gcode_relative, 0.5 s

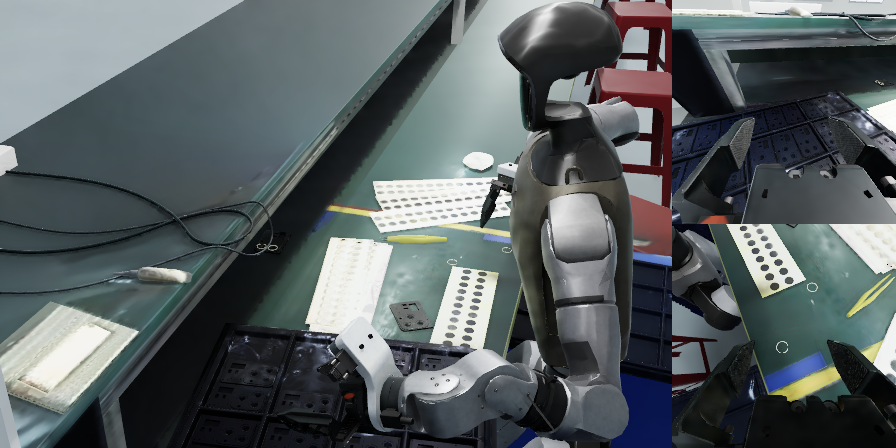R 31 -317 36, 39 56 -73, 82 -57 -1, 82. L 295 280 152, 88 -36 -31, -37 -93 1, 82. Camera 176 995 764, 10 -87 -49, -99 -12 0

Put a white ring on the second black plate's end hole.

T1 G91 G1 X-0.9 Y0.1 Z-10.0 A-0.2 B-0.1 C1.3 S82.2
